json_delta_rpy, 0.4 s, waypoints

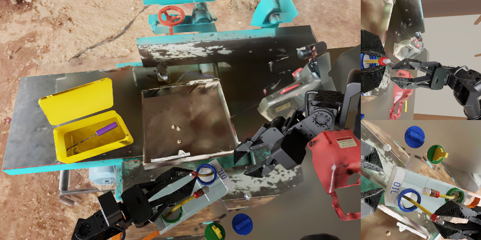R 296 -211 100, 8 49 -87, 92 30 26, 31. L 328 -80 127, 3 -100 -6, -100 -3 0, 15. Camera 173 34 757, 42 -23 -88, -48 -88 0

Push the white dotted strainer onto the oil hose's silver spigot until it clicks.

{"right": {"position": {"x": -59.7, "y": -25.8, "z": -29.3}, "rotation": {"roll": 3.8, "pitch": 14.9, "yaw": -23.5}, "grip": 0.34}, "left": {"position": {"x": 0.1, "y": 0.1, "z": 0.0}, "rotation": {"roll": 0.0, "pitch": 0.0, "yaw": 0.1}, "grip": 0.00}}
